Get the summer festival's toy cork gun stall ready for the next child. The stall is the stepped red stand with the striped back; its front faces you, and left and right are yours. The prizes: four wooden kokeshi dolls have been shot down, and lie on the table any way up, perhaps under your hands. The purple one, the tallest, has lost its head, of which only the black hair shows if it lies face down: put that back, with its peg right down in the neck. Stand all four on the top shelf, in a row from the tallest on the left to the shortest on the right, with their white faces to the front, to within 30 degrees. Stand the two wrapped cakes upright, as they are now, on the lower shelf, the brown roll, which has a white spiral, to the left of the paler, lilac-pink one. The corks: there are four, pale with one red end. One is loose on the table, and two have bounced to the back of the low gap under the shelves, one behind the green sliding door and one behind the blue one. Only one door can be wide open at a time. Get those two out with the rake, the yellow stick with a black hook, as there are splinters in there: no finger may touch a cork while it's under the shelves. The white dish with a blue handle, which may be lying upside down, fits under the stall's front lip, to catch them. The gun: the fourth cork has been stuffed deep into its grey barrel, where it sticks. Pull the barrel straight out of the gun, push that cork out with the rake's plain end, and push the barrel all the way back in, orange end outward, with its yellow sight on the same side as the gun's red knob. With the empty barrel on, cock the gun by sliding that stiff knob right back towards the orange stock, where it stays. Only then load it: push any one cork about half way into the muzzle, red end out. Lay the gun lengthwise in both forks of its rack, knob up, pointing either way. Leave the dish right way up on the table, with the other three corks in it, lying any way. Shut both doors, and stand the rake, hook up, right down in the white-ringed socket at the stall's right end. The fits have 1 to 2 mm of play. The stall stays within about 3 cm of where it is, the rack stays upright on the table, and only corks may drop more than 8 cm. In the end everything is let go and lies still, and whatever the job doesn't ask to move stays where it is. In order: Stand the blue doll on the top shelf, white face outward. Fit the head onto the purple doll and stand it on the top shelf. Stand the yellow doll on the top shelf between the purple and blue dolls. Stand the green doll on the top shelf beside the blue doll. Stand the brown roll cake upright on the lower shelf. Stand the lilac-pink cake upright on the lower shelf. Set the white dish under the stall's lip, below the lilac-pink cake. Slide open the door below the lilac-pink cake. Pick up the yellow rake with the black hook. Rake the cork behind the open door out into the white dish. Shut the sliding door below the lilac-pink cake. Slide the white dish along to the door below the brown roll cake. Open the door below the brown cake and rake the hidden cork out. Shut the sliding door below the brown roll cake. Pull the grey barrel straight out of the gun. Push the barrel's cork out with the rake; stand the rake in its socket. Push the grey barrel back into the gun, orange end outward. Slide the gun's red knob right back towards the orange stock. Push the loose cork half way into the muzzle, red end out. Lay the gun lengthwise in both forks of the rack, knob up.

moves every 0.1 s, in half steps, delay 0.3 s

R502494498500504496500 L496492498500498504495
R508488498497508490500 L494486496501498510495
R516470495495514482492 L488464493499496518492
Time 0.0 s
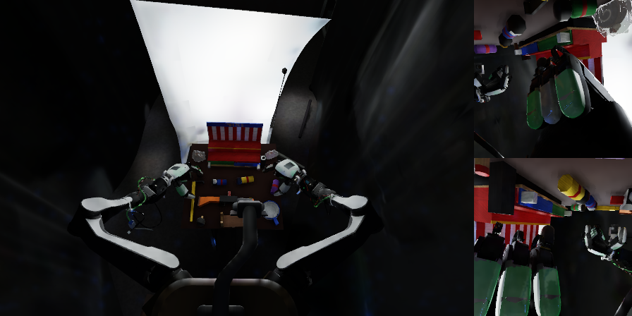C558 R542761384414544473540522411094 L455760378587545480524498597097

R526454494494520474492 L478446493500494526493
R532442492494522472488 L468434494502494528489
R533438490494522472492 L463430492502494528492
R535442488493520476489 L461432492502494526489
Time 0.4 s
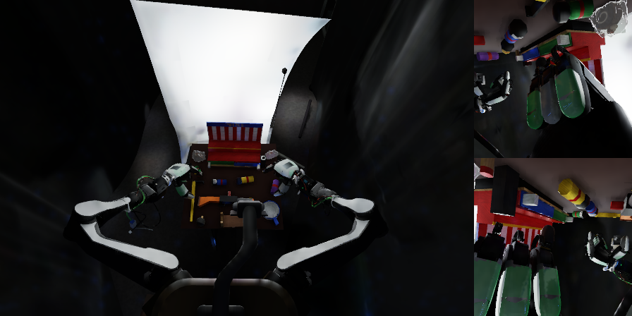C558 R543759383418552476537516409091 L453758377582554480523502597091

R531446484489516481492 L465434490501496522492
R533454486487510483488 L467442488499500518489
R531456488485506485491 L471444488495500512492
R521460483477502491488 L471450490495506512489
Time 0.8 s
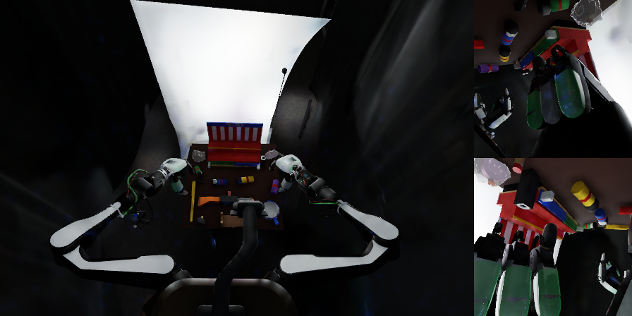C558 R547750382426565483530508405081 L447748376571568481520506598081

R525466488479494487492 L473454490493510512492
R521474491477490489489 L480462493491512511488
R512480493479488491491 L484470497491512511492
R504486494482488493494 L492476498492512508495
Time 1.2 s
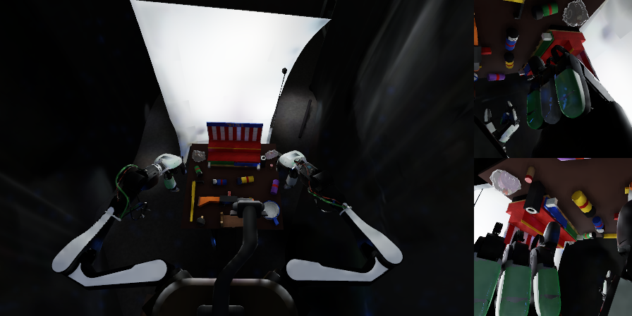C558 R554741379436573477528494404067 L440737372558578477522512597067

R502490496486492495500 L496480500494512508500
R502492496486490495493 L496484500494512508493
R506492496486486493493 L496486500493514510494
R506492496483486491494 L496486500493514512500
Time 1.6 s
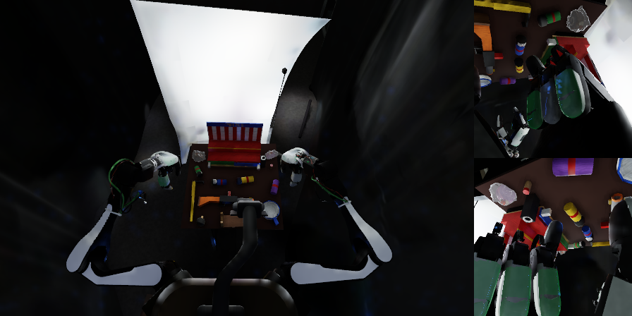C558 R558738378444574464533480408059 L435733371550580467528521594058

R500494498488492495500 L500488502494510508500
R498496498490494495500 L502490504496508506500
R500496496490492495500 L500492502496508508500
R502498496492494496500 L502494502498506504500
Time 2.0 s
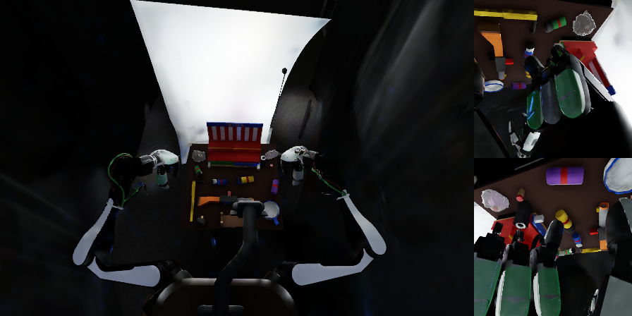C558 R560737378451574453539470413053 L433731370541581459533528590053

L504494504
L504496504
L504496502
L504496502
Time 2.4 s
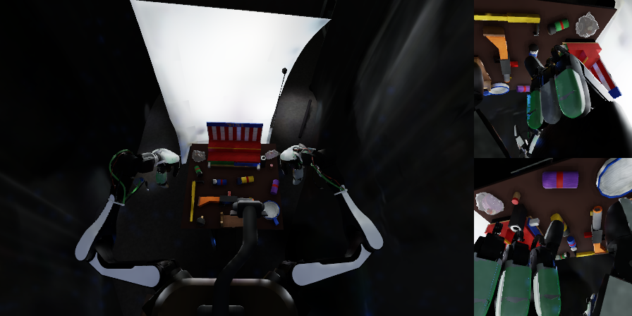C558 R560736377455573448541465416053 L432731370537582456535532588053

L504498502
L504498502
L504498502
L504498502
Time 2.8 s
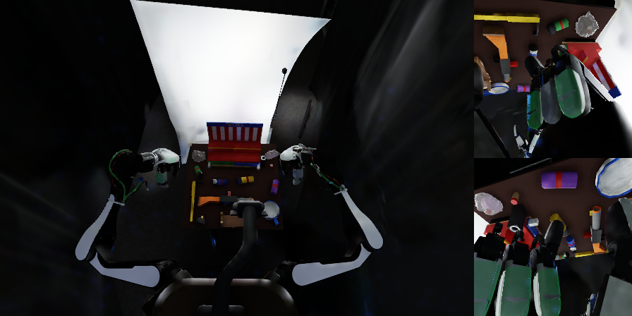C558 R560736377455572447541464416053 L432730370537582456535532588053

L502498502
L502498502
L504498502
L502498502
L502498502
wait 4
L508504504498498506500
L514508507497496512500
L529520512495492520500
L543528517496488526500
L555536521502486526495
L566540524507486524495
L553532517505492518500
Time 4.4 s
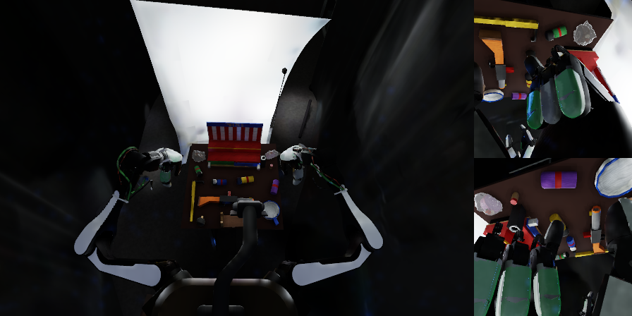C558 R560736377455572447541464416053 L435733372534583456525537590053

L555534515509494511500
L559538520516488505500
L549534513512492505500
L551536513512496501500
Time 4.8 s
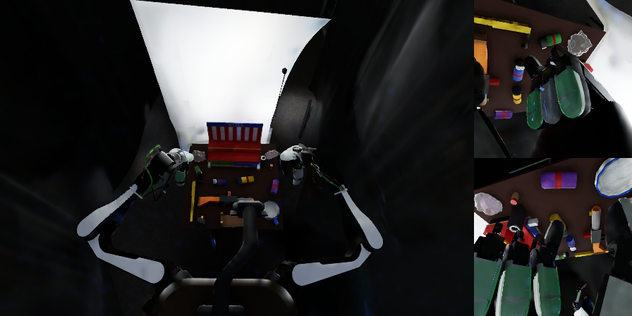C558 R560736377455572447541464416053 L443739376528588462510537592049

L555542519518492495500
L547536513516496497500
L547538511514498495500
L555542517517496487500
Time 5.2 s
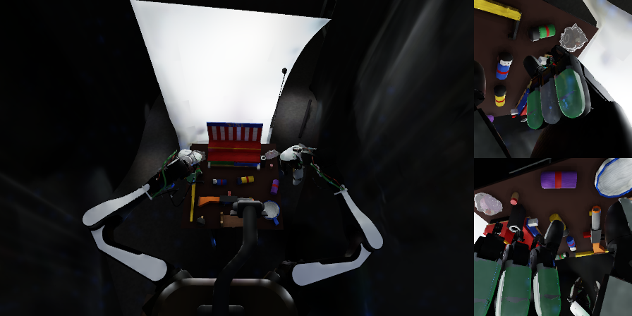C558 R560736377455572447541464416053 L452745381531592475499527596049

L545536511511500489500
L547540509509502489500
L549540517513498483500
L543538511511500487500
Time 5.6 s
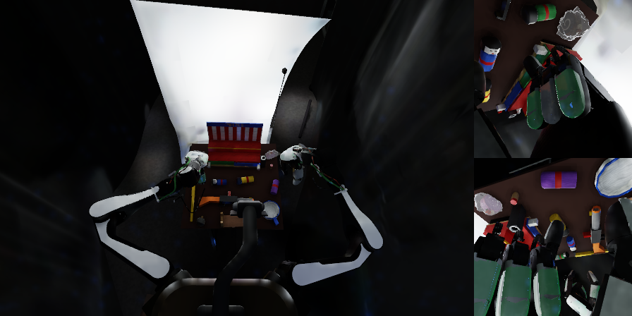C558 R560736377455572447541464416053 L462752386540591490493514599049

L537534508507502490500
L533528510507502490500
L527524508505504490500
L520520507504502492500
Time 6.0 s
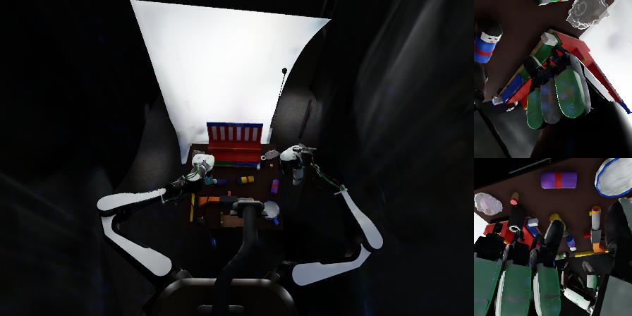C558 R560736377455572447541464416053 L471759389550586499493506600049

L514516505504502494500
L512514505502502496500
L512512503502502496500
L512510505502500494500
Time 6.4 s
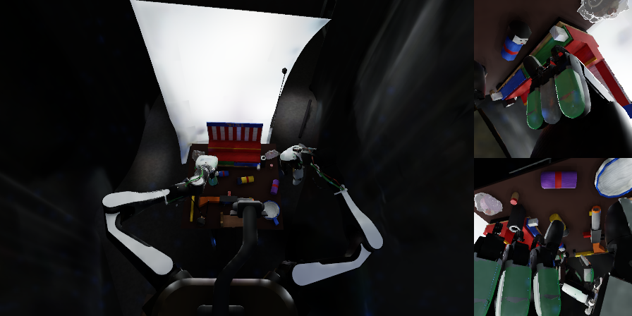C558 R560736377455572447541464416053 L476763391557582502494502600049

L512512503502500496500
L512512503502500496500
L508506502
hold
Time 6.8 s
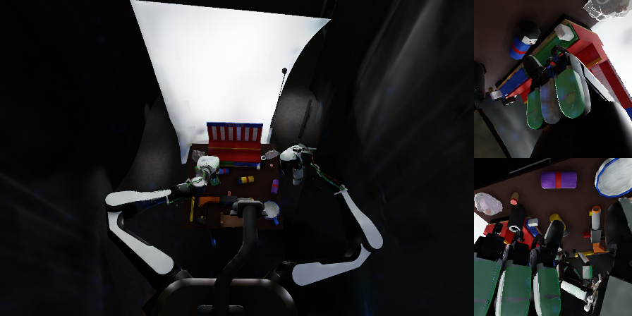C558 R560736377455572447541464416053 L479765392560580503494501600049

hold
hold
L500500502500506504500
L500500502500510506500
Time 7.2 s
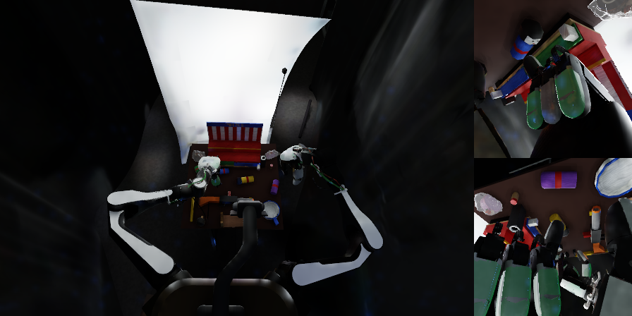C558 R560736377455572447541464416053 L480766392561579503494500600049

L502500506503518512500
L504498508503524516500
L507498510503528518504
L509496510505530518500
L509496510507532518506
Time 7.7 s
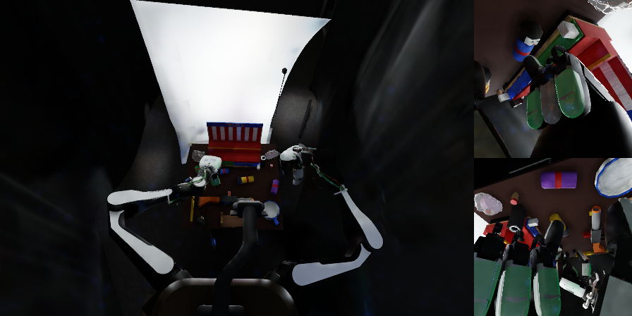C558 R560736377455572447541464416053 L479766393555584498504499600049

L509498510507532518505
L507498510507530518508
L507498510507530518508
L509498510509532517510
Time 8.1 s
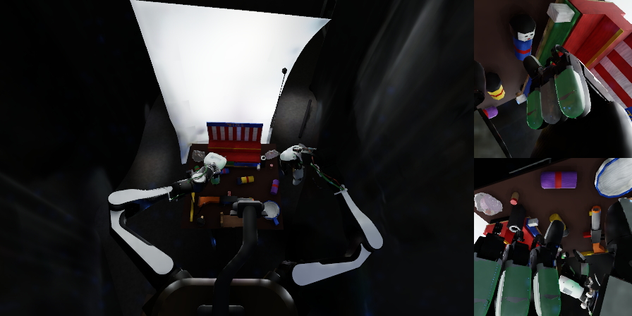C558 R560736377455572447541464416053 L480766394541591491526497596049

L508498508509532515509
L508498508509532515511
L508498508511532515509
L508498508513530513511
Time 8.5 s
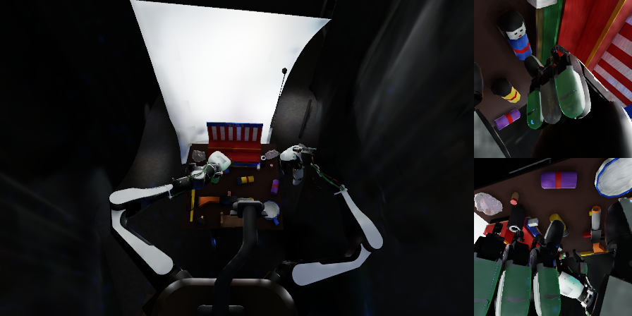C558 R560736377455572447541464416053 L480766396524596490548497588054

L506500508513530513510
L504500508513532515512
L504502506513532513510
L506502506515530509511
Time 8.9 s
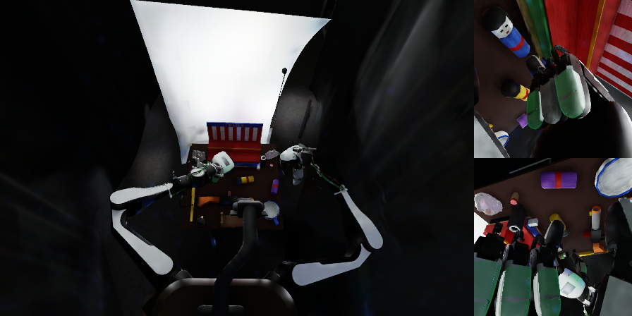C558 R560736377455572447541464416053 L481766398513599493564497577060

L504502506515530511509
L498502508517530513511
L498502508517530513510
L498502508519530513511
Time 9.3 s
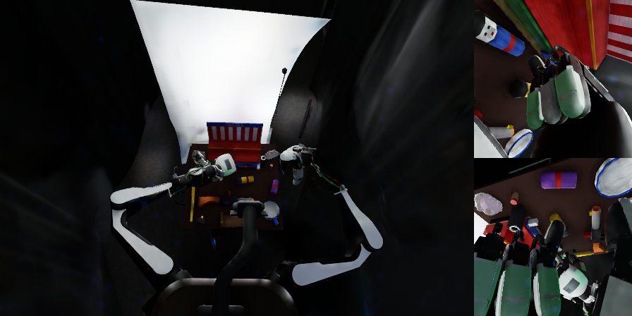C558 R560736377455572447541464416053 L483765400502600503580497559068

L498502508521530513509
L500502508519528509511
L498504506516526507509
L494504506512518505508
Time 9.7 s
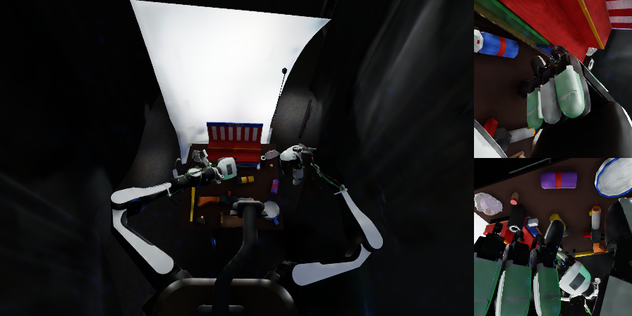C558 R560736377455572447541464416053 L484765402494598520593498536077

L494504502508510504506
L494502502504504502505
L496502500500500500505
L494500500
